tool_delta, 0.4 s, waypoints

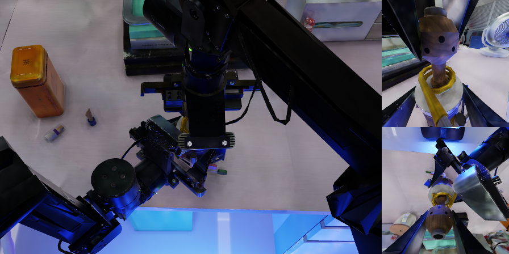R 10 511 309, -4 100 5, -100 -4 -6, 44. L 4 588 306, 67 8 73, 74 0 -68, 73. Camera 682, -1 88 48, 100 1 0

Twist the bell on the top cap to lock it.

R500502501499501601489 L499500500500500500459
